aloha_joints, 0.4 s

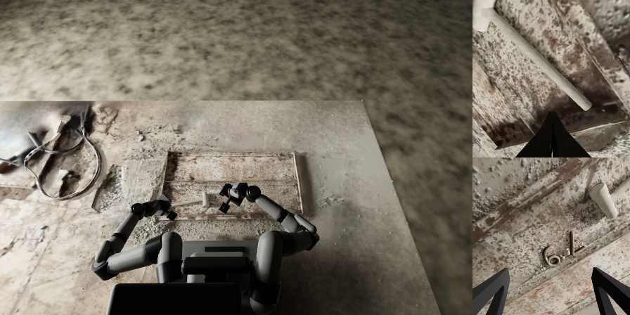R joints -24 42 -44 -122 -49 -9 -82, 400 -17 230, 8 17 -98, 46 87 19, 74. L joints 7 76 -10 -109 -43 -27 -35, 389 328 134, 33 -26 -91, -70 57 -42, 0. Camera -84 -49 1464, 51 0 -86, 2 -100 1
[0.128, 1.318, -0.176, -1.909, -0.742, -0.464, -0.615, 0.00, -0.417, 0.731, -0.773, -2.122, -0.847, -0.151, -1.439, 0.82]

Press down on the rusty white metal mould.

[0.188, 1.042, -0.156, -1.620, -0.797, -0.408, -0.454, 0.00, -0.301, 0.450, -0.869, -1.966, -1.046, 0.170, -1.352, 0.72]
